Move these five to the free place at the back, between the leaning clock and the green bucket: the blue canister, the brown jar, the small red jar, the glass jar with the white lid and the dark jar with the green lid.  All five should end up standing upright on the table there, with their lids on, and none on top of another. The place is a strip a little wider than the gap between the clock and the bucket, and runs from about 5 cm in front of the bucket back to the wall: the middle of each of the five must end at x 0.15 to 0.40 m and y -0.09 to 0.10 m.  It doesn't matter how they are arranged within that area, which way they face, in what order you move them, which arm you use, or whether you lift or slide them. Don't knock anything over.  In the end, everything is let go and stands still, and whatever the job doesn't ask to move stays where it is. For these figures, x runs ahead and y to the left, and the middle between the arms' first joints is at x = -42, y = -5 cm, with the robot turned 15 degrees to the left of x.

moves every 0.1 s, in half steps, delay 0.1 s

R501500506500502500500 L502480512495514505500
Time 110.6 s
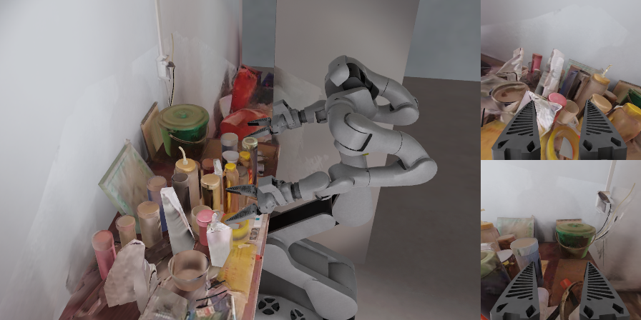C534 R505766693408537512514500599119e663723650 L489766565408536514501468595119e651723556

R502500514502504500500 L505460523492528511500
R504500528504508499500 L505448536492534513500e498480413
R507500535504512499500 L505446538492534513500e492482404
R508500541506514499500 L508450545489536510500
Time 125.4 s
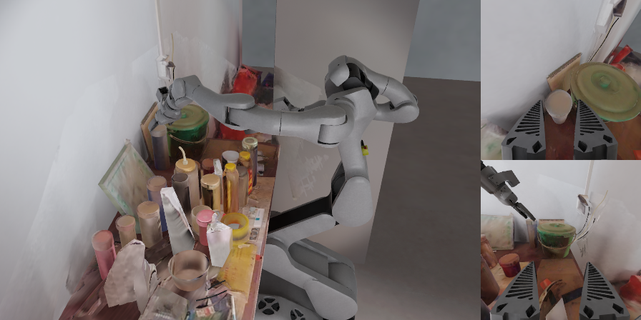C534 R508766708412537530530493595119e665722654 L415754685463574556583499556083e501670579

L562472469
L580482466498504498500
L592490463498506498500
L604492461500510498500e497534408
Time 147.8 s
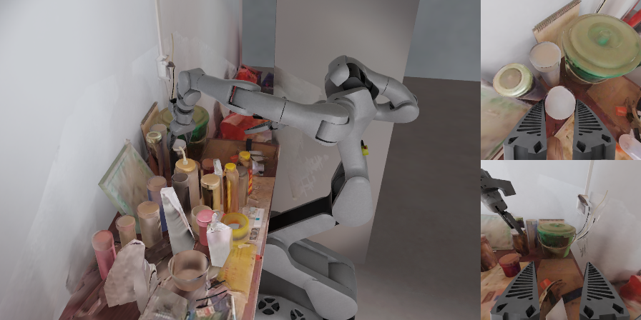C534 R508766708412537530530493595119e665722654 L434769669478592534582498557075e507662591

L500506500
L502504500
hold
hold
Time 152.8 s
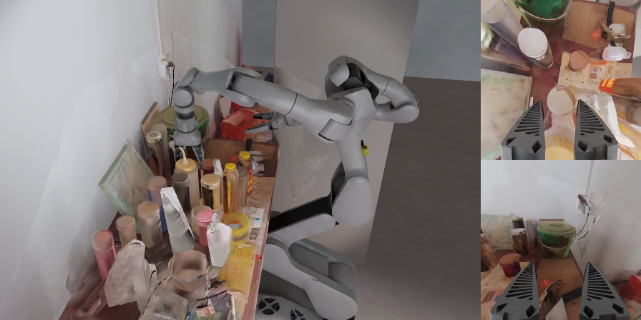C534 R508766708412537530530493595119e665722654 L450767631500599511600500500085e509646575

L507518503
L507518503
L505516503
L507512503
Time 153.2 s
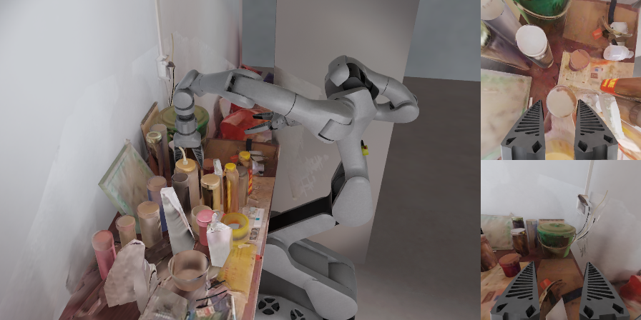C534 R508766708412537530530493595119e665722654 L451770631500599511600500500085e508647575

L505508503500500500495
L505506503500500500495
L508506503500500498490
L507504503500500498490
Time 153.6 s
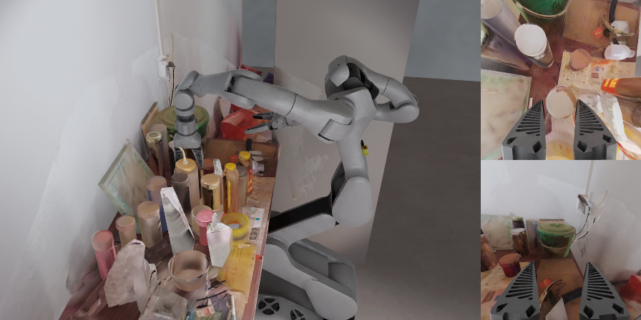C534 R508766708412537530530493595119e665722654 L450770631499599511600501500078e508647576

L507504503500498498490
L506504501500498498490
L504504501500500498495e495506495
L504504501500500498495
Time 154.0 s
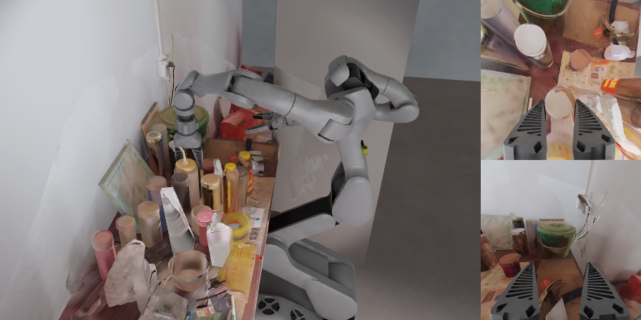C534 R508766708412537530530493595119e665722654 L451771632500599511600500500074e508648576

L504504497500500498495
L504504497500500500505
L504504497
L504504499
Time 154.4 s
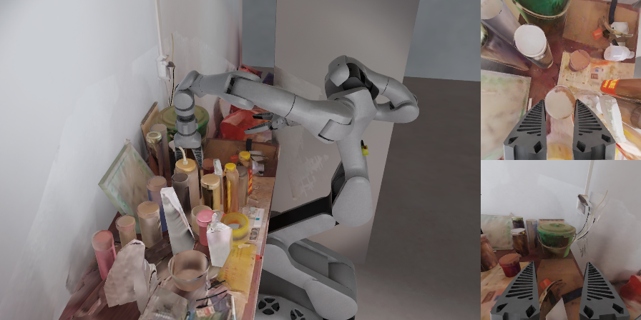C534 R508766708412537530530493595119e665722654 L451771632500599511600500501074e507648575

L504504499
L504504499
L504504499
L504504499
L504490499
L504476499
L501468518
L495470537
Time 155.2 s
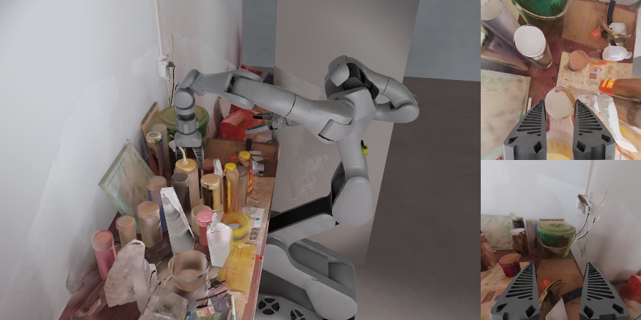C534 R508766708412537530530493595119e665722654 L452769632501599511600499501074e508648576

L475480554
L461490556500498500500
L471500538
L471500526
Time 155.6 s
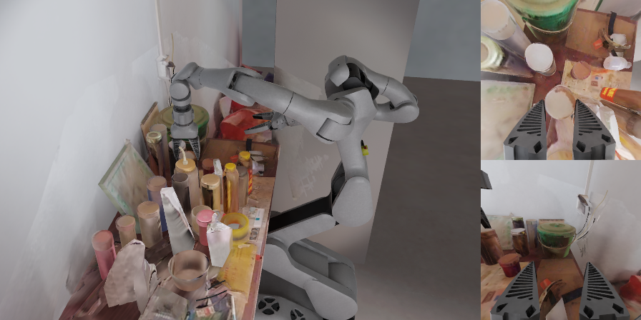C534 R508766708412537530530493595119e665722654 L447765641501599512600499502074e510651586

L464494519
L464492519
L480506517
L490518512
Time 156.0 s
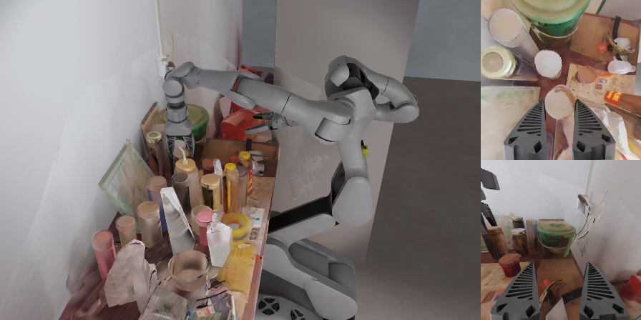C534 R508766708412537530530493595119e665722654 L441764644501599511600499502074e511659595

L493520507
L493516505
L496514503
L500512500e495504497
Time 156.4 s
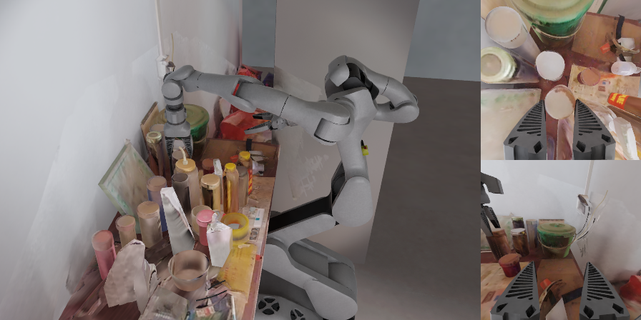C534 R508766708412537530530493595119e665722654 L440767646501599512600499502074e511664599

L498512498
L497514496
L497512496
L496506499
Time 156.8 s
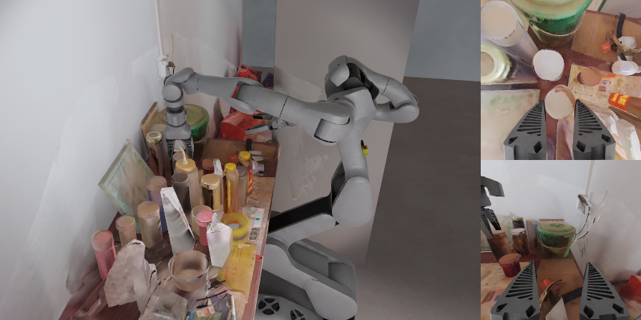C534 R508766708412537530530493595119e665722654 L440770646501599511600499501074e511665599

hold
hold
hold
hold
L498500498498498502514
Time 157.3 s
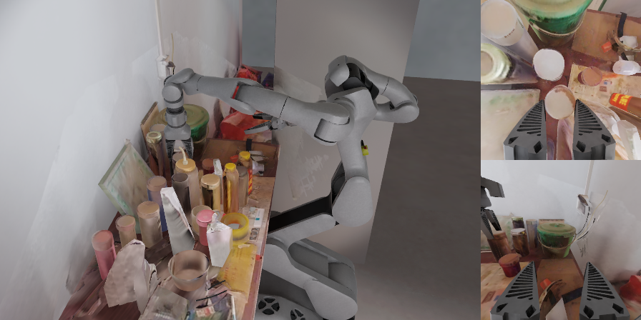C534 R508766708412537530530493595119e665722654 L440770646501599511600499501074e511665599

L498500498498498502511
L500498500500500500506
L498496500
hold
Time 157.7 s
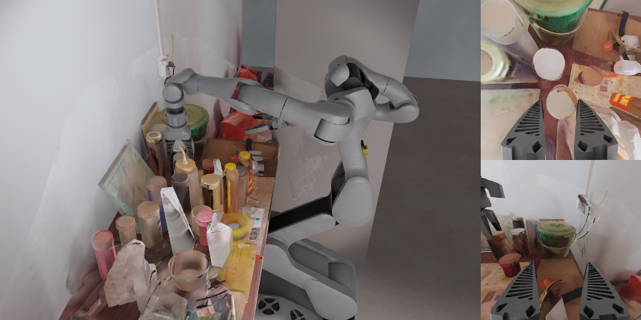C534 R508766708412537530530493595119e665722654 L440771646500599511600499502084e511665599

hold
L502478500
L504456499
L528448510500498500500
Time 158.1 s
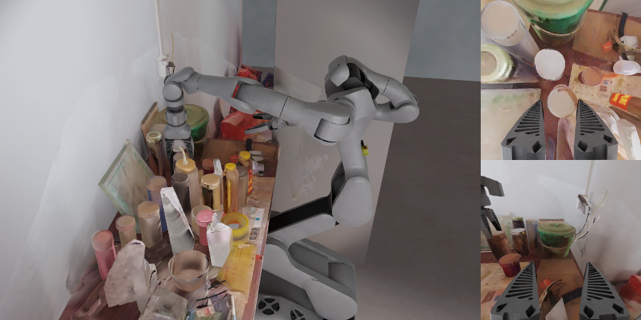C534 R508766708412537530530493595119e665722654 L440768646500599511600500502084e511663598

L550450523502494500500
L556466526504484501500
L554482523507476503500
L546496514504474501500
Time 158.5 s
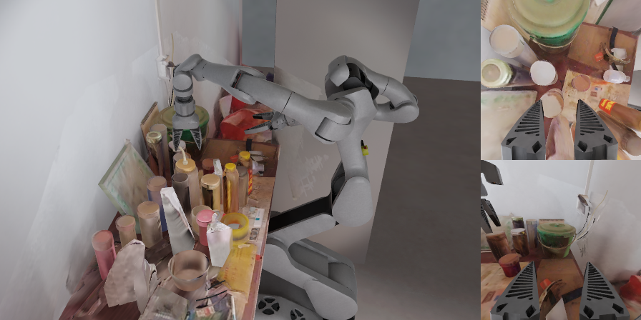C534 R508766708412537530530493595119e665722654 L449760651498599514600501510084e512653593

L537502507504474501500
L531508508504476501500
L533514503504478499500
L531516506506476499500
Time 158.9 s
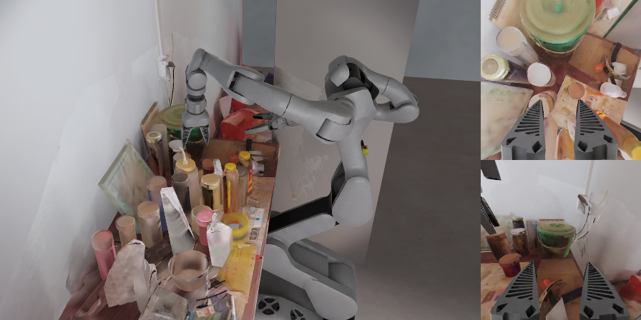C534 R508766708412537530530493595119e665722654 L455759655492598517596503527084e510649585

L529518504504476499500e495496482
L527520502504478499500e505484493
L514502514507480505500
L516506514507476503500
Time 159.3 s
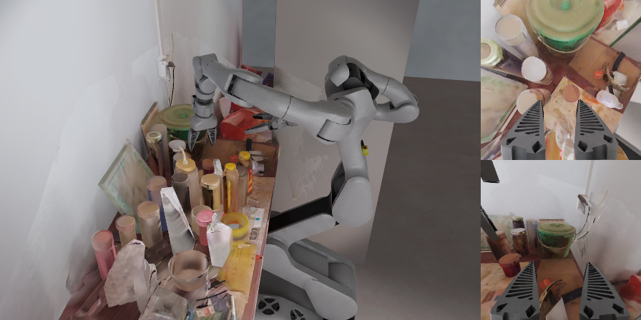C534 R508766708412537530530493595119e665722654 L461762657489598519590501543084e508649581

L518514512507474503500
L523522517509470505500
L529528518508466503500
L529542518508468503500
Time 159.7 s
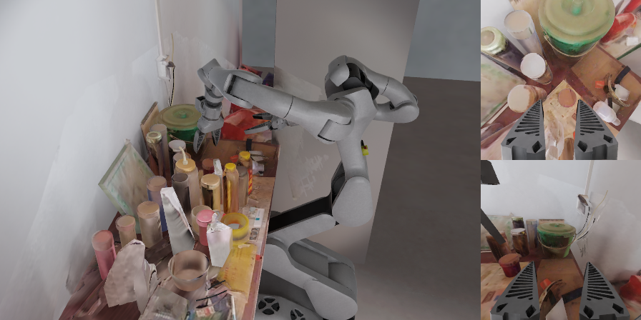C534 R508766708412537530530493595119e665722654 L465766660482596522580501560084e508648577

L527552518508472503500
L524556511504484499500
L519552503502494498500
L512532500
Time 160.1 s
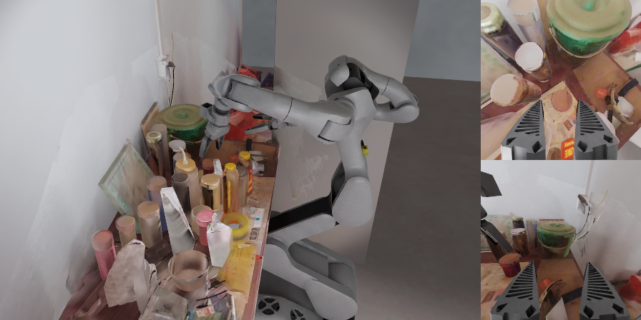C534 R508766708412537530530493595119e665722654 L469774663477595523569500572084e506651576

L508514499
L502506500
L502506500
L502504500
L502504500
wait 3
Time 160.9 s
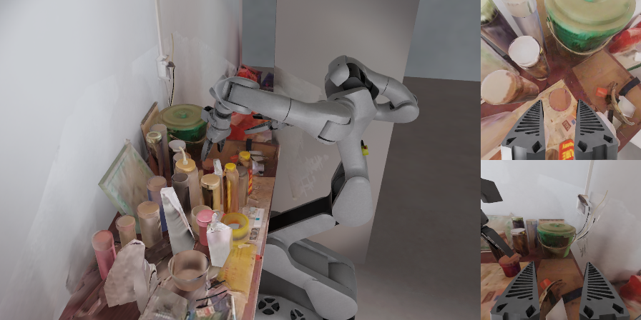C534 R508766708412537530530493595119e665722654 L470777663477595523569499572084e505653576

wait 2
L496522501
L495540505
L499538506
L501530506
L499526506
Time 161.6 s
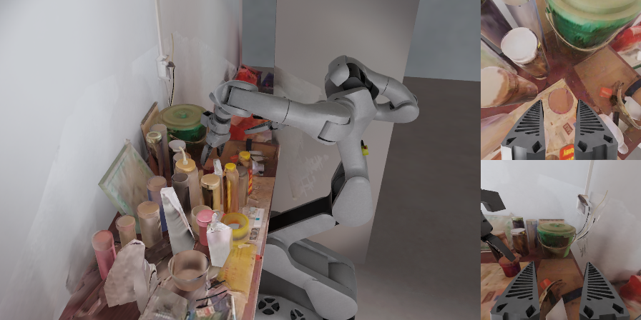C534 R508766708412537530530493595119e665722654 L469783663477595522569500572084e504656578

L499522506
L499518504
L501510504
L501508504
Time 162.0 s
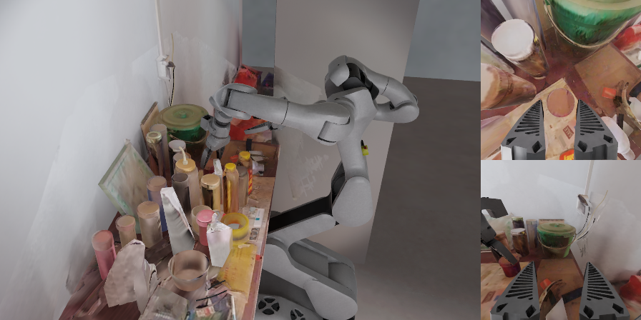C534 R508766708412537530530493595119e665722654 L469788664477595522569500572084e504659579

L499510504
L498512502
L499512504
L499510504
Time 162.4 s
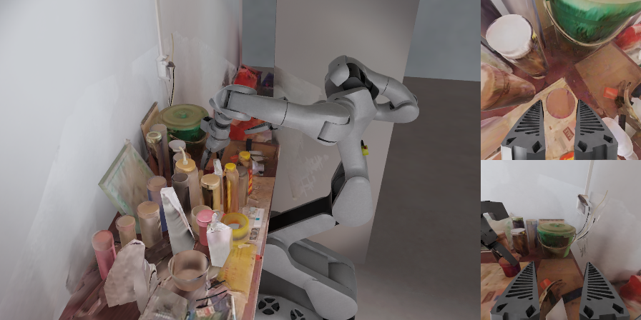C534 R508766708412537530530493595119e665722654 L468790664477595522569500572084e503660580

L501506504
L500502502500500500495
L498500502500500500495
L498500502500500500490
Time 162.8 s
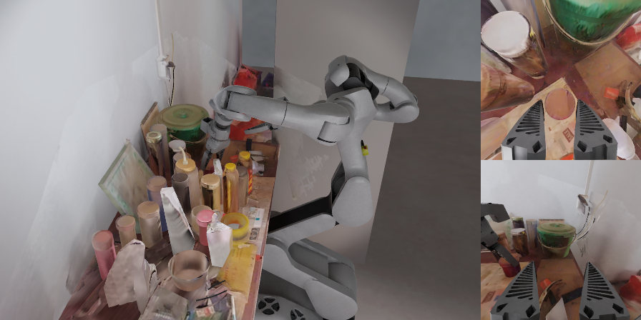C534 R508766708412537530530493595119e665722654 L468791664477595522569500572081e503661580

L500500500500500500490
L502500500500500500490
L502500500500500500490
L502500500500500498495
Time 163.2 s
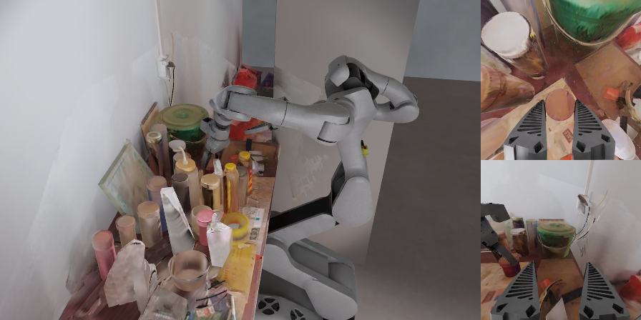C534 R508766708412537530530493595119e665722654 L468791665477595522569500572072e503661581

L502500500500500498495
L500500500500500500495
L502500502500500500505
hold
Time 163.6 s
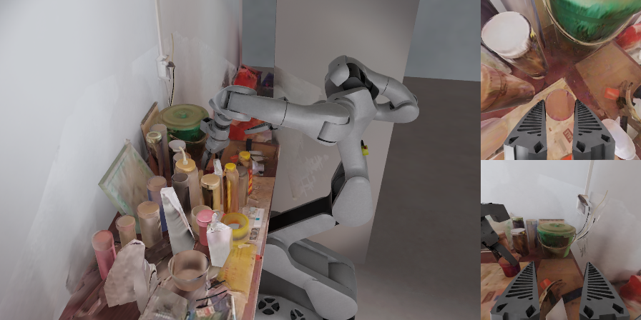C534 R508766708412537530530493595119e665722654 L468791664477595522569500572072e503661581

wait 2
L500486500
L500472500
L488464516
L476466528500496500500
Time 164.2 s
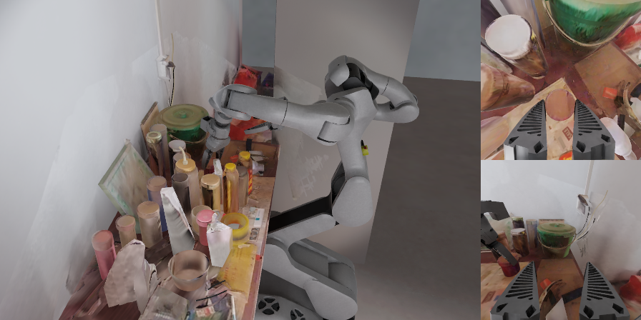C534 R508766708412537530530493595119e665722654 L468788665478595522569500572072e504660581

L462480546502488502500
L455492555500484502500
L472502542500488500500
L475498536500490500500
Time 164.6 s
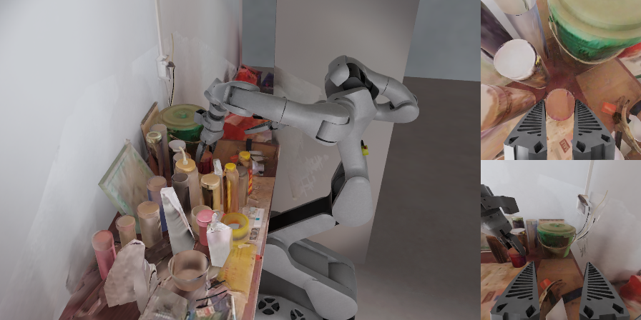C534 R508766708412537530530493595119e665722654 L461785673475595520563500578072e507662590

L472496532500492500500
L472494530500494500500e511532535
L491498520e502524516
L491514505
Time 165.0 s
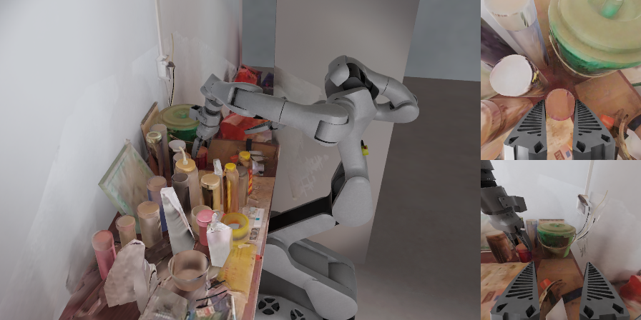C534 R508766708412537530530493595119e665722654 L456784679475595519559499581072e509667597

L489518506
L489516508
L493514505
L494512503
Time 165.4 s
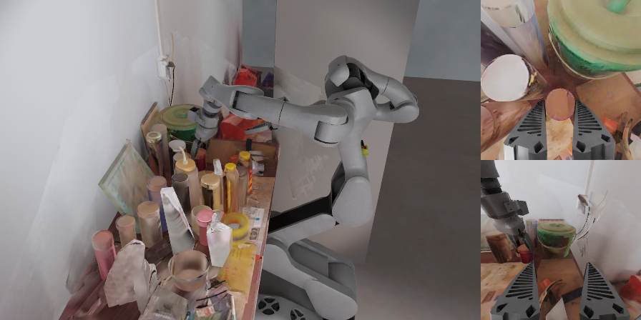C534 R508766708412537530530493595119e665722654 L454787680475595519559500581072e510671600

L498512500
L498512500e493512495
L496510501
L497514496
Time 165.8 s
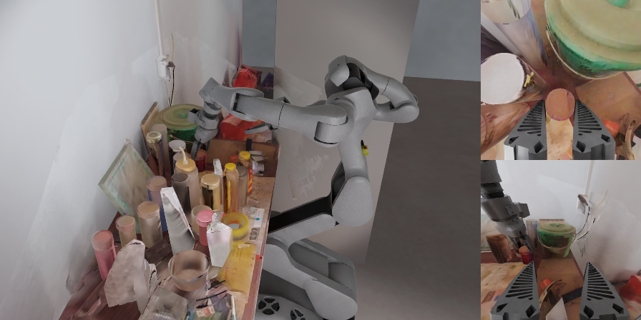C534 R508766708412537530530493595119e665722654 L454789681475595519559499581072e510673601

L495506497
L496502499
L494500499
L494500499
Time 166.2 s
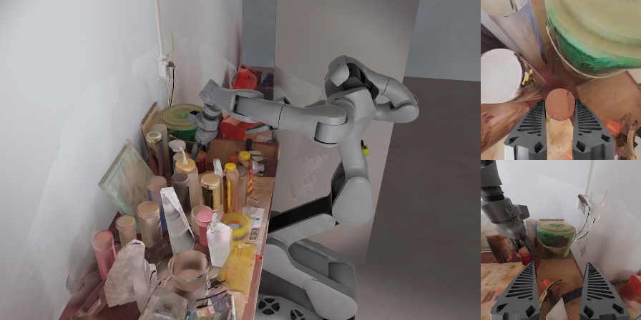C534 R508766708412537530530493595119e665722654 L454791680475595519559499581072e510674601

L496500499
hold
hold
L498498500500498500514
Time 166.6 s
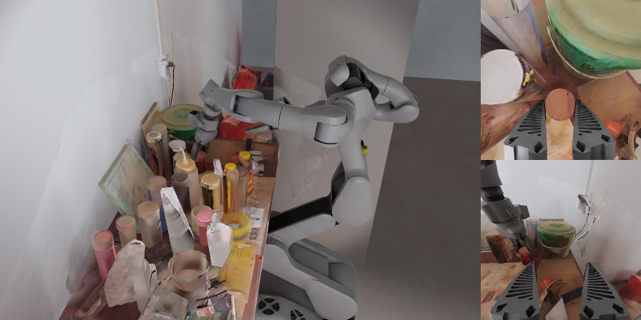C534 R508766708412537530530493595119e665722654 L454791680475595519559500581072e510674601

L498498500500498500512
L500500500502500500508
hold
hold
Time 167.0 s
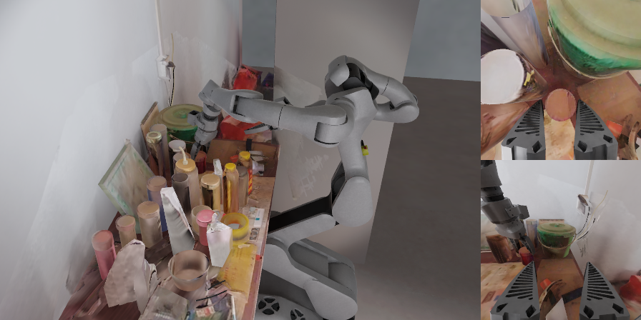C534 R508766708412537530530493595119e665722654 L454791680475595519559499581083e510674600

hold
L502480500
L504462497
L511446492
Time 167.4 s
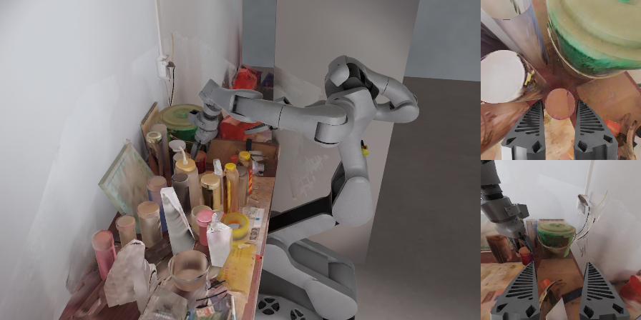C534 R508766708412537530530493595119e665722654 L454789680475595519559499581084e509672599

L517438490
L522428487
L526420482500498502500
L518426483
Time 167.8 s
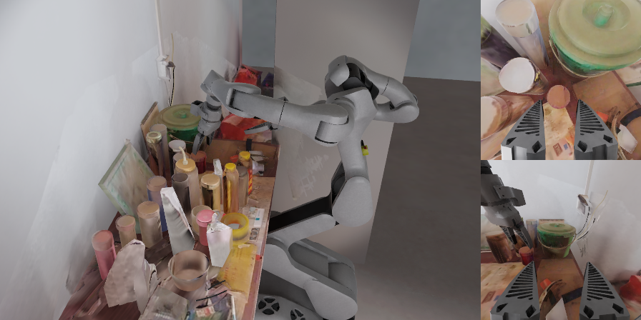C534 R508766708412537530530493595119e665722654 L459776678475595519559499581084e507664593

L510436488503500504500
L509452491
L511464490e513458492
L505480493e512470502
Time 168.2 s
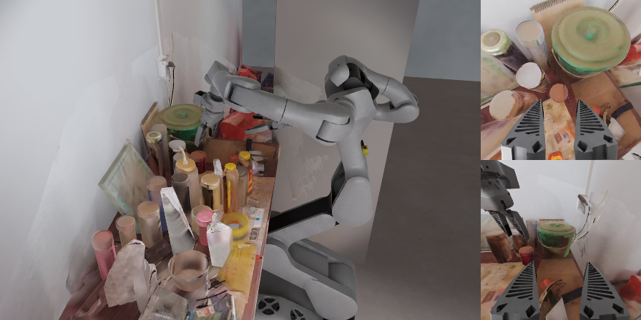C534 R508766708412537530530493595119e665722654 L462766676474594520559499581084e507657587

L500486500
L504496501
L506500501
L506500501
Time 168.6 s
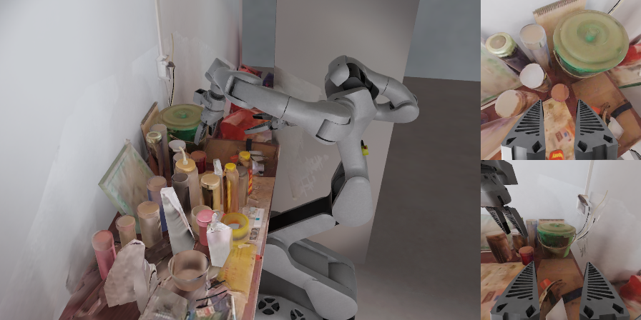C534 R508766708412537530530493595119e665722654 L461763675473594520558500581084e509653587

L506500501
hold
hold
hold
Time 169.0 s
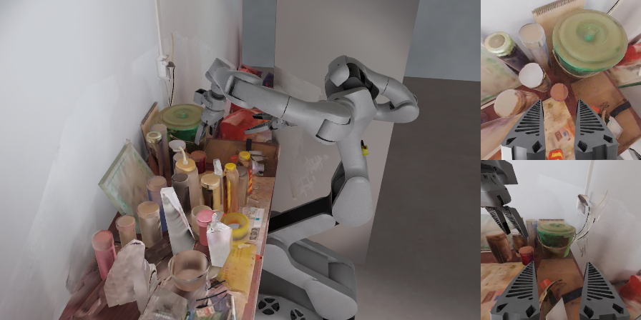C534 R508766708412537530530493595119e665722654 L462763675473594520559499581084e509653587

hold
hold
hold
hold
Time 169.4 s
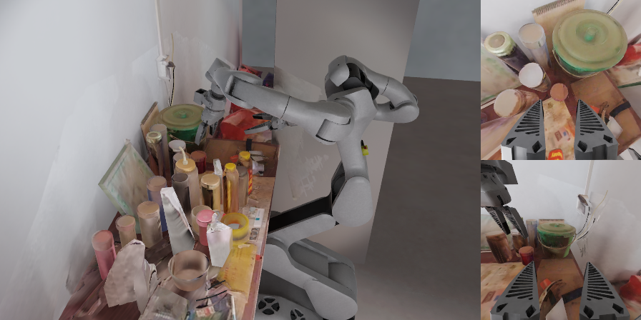C534 R508766708412537530530493595119e665722654 L462763675473594520559499581084e509653586

hold
hold
hold
hold
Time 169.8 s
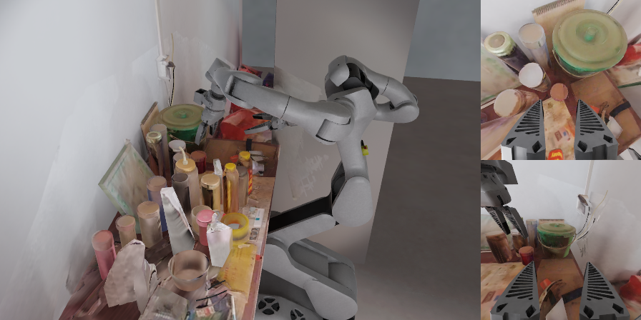C534 R508766708412537530530493595119e665722654 L462763675473594520559499581084e509653586

hold
hold
hold
hold
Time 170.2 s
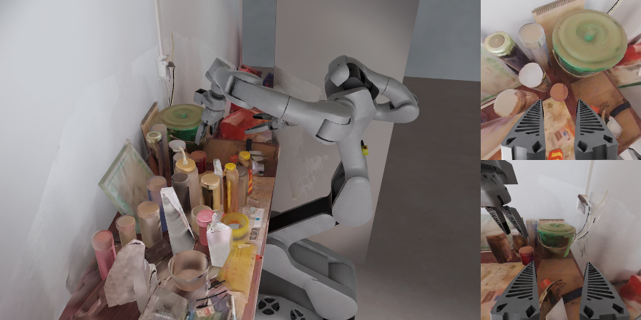C534 R508766708412537530530493595119e665722654 L462763675473594520559499581084e509653586

done
